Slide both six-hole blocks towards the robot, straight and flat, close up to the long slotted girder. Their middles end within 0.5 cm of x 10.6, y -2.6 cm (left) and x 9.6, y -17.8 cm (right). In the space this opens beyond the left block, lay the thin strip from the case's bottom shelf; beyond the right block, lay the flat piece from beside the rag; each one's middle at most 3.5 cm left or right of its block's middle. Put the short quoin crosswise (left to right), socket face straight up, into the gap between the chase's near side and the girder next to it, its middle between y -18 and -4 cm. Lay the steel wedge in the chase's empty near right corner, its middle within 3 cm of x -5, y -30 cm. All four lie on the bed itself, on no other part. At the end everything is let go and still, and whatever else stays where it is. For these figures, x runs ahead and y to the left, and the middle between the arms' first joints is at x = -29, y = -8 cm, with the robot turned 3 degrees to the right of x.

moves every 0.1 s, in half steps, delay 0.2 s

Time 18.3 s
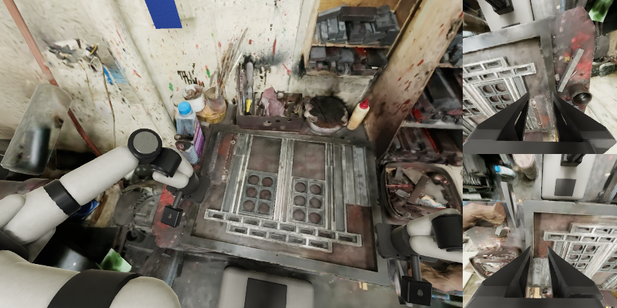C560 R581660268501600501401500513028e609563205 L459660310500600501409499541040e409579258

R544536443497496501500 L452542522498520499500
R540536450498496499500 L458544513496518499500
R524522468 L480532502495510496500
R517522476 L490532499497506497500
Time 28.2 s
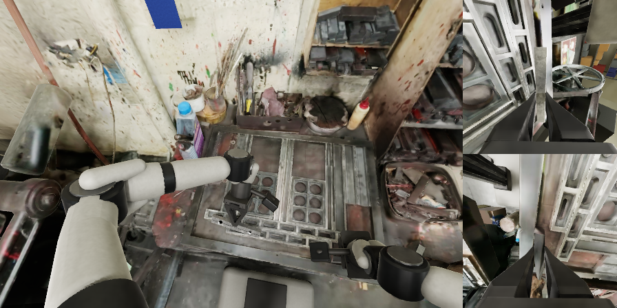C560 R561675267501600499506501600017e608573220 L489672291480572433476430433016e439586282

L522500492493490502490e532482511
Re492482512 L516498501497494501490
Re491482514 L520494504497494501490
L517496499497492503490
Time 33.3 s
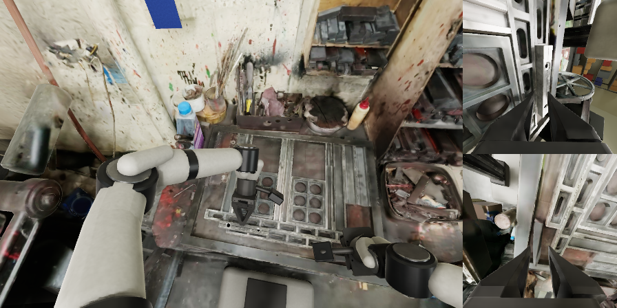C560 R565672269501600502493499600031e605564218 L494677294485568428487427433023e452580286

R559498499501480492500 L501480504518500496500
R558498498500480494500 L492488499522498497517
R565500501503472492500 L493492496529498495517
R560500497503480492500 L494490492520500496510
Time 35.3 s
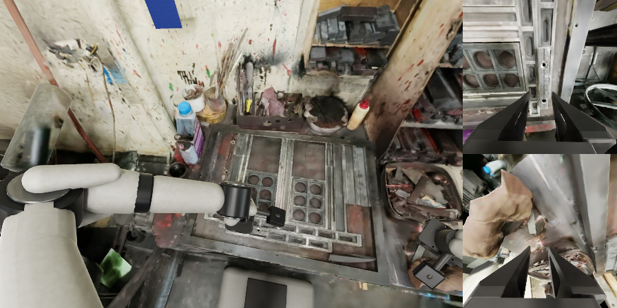C560 R615676275514598517427499568032e605561210 L494670290499600494479493402039e433568275

R512506502501494498500 L499496504509500499500
R509508503501492498500 L498498499507500498500
R506506502
R502504501
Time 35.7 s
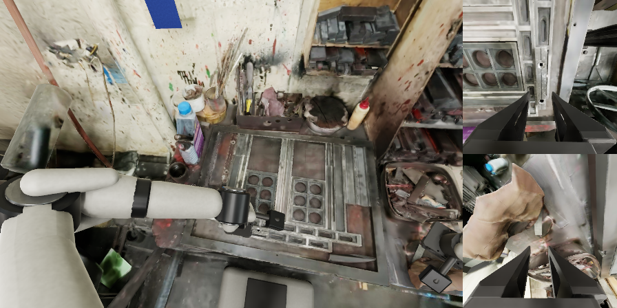C560 R619677274516597517425500566032e605561211 L494670290500600498479498402039e432569274

hold
hold
hold
hold
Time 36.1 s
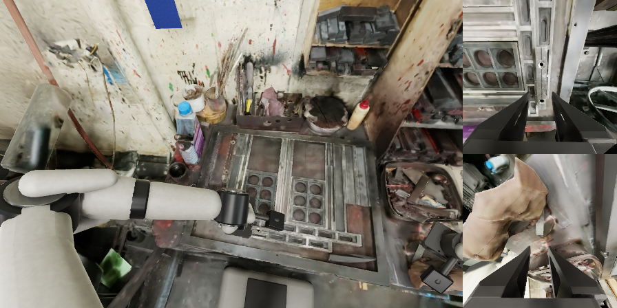C560 R619678274515597517424500565032e606562212 L494670290500600499479499402039e431569274

hold
R498506499 L501504498
R496512499 L501510496502498501500
R496516499 L501514496
R501516498 L502514494
R501516498 L503512497
R501516498 L503514499
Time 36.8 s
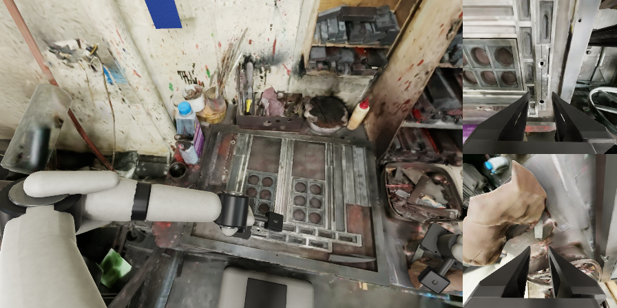C560 R618680274515597517424500565032e606563213 L493672290500600500480500402039e431571275

R501516498 L503516499
R501516498 L502516501
R501516498 L500516500
R501516498 L500516500
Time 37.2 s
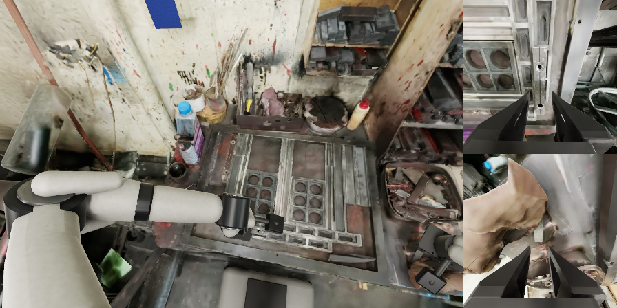C560 R618683274515597517424500565032e606565214 L493674289500600499480499402039e432573275

R503516499 L500516500
R503516499 L502512501
R502516501 L502510501
R499510502 L502508501
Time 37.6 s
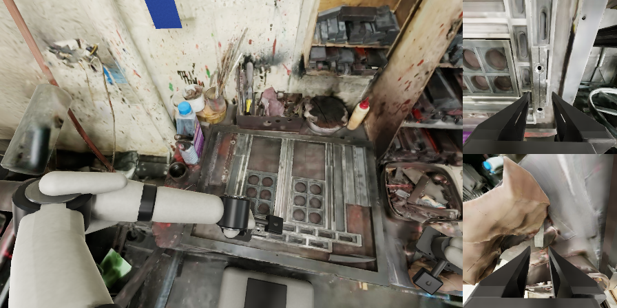C560 R619686273515597517424501565032e607566216 L493677289500600499481499402039e432575276

R501510503 L502506501
R501510503 L504504499
R502512501 L504502501
R502512501
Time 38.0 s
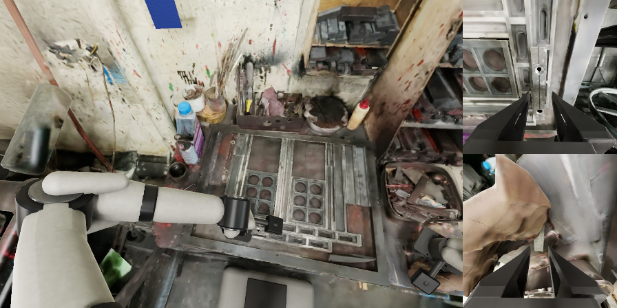C560 R618689273515597517424501565032e607567217 L493677289499600500481499402039e432575276

R502510501
R500500500 L500500500
L500500500
R501500498
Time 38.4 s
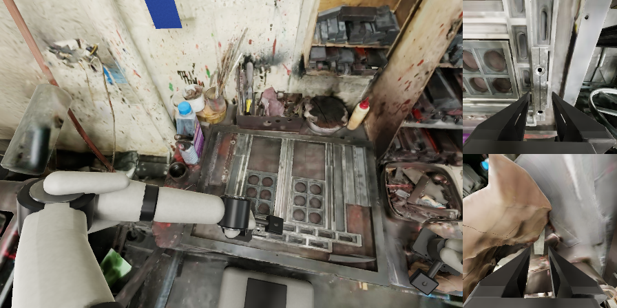C560 R618689273515598517424500565032e607568218 L493678289500600500480500402039e432575276

R501498498
hold
hold
hold
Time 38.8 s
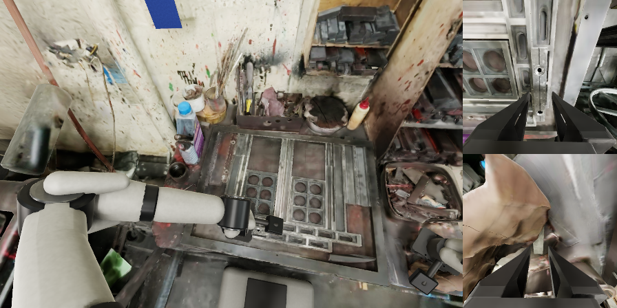C560 R618689274515597517424500565032e607568218 L493678289500600499480499402039e432575276

hold
hold
hold
hold
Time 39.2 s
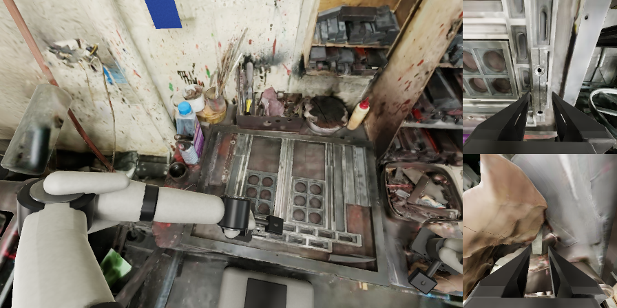C560 R618689274515597517424500565032e607568218 L493678289500600499480499402039e432575276

hold
hold
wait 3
R501500498499500502469 L500500500500500500461
R501500498499500502469 L500500500500500500461
